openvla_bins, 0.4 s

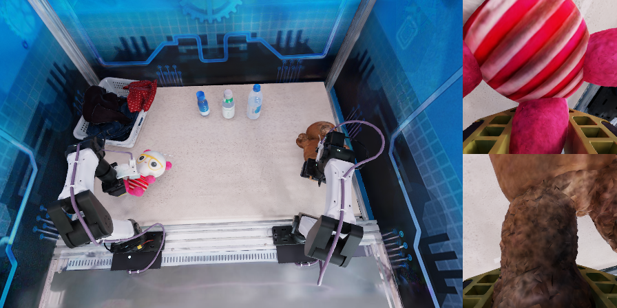R 310 83 916, 3 31 95, 96 26 -11, 51. L -413 126 920, 13 55 82, 43 72 -55, 32. Camera 978, -1 -46 -89

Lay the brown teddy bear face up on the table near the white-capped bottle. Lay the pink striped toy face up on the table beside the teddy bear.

128 128 128 128 127 127 26 128 128 128 127 127 128 1
